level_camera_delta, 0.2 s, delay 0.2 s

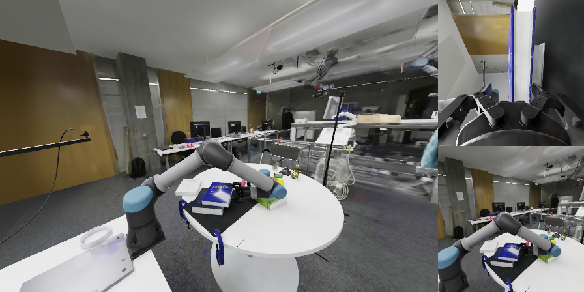R 43 511 843, -97 8 24, 8 100 -3, 85. Camera 590, -1 20 98, 100 5 0

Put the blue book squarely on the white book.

R494498502500500500496
